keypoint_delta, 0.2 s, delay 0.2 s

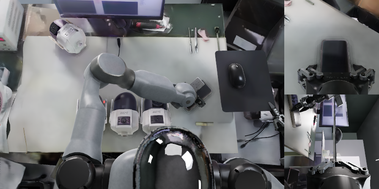R 536 1074 320, -44 0 90, 0 -100 0, 2. L 271 1273 431, 37 88 31, 64 0 -77, 101. Camera 1288, 0 95 32, 100 0 0

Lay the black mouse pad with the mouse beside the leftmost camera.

R500500500500496500500505500 L501482500502501496496501503
